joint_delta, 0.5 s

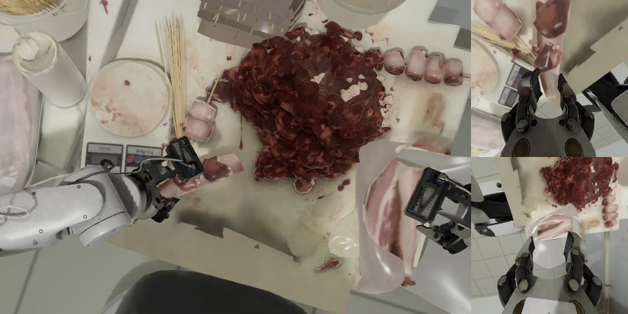R joints 65 -21 -66 -110 -6 -47 37, 370 -262 255, 9 49 -87, 98 -18 0, 62. L joints 65 -34 -36 -126 45 14 -61, 295 153 70, 29 -26 -92, -69 -72 -1, 31. Camera 204 -4 1222, 16 5 -99, 29 -96 0

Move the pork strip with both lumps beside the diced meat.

R500500500500500500500501 L466371581575588371474469
